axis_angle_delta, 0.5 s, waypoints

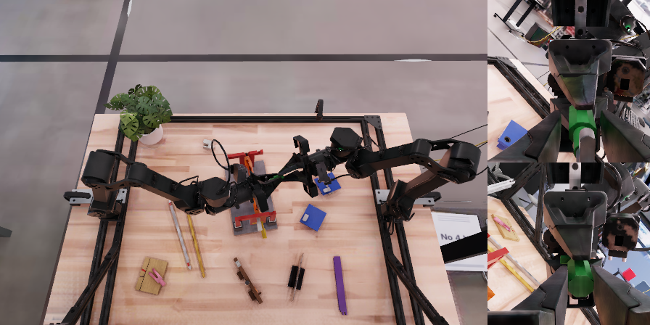R 44 -87 219, -39 92 0, 59 25 77, 14. L 36 -70 218, 40 -92 0, -70 -30 64, 25. Camera -303 8 1029, 43 1 -90, 1 -100 -1

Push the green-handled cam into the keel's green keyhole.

right position: 0.0 0.0 0.0; rotation: 0.68 -0.31 -0.67 0.1; gripper: 0.0
left position: -1.2 2.7 -0.1; gripper: 2.6
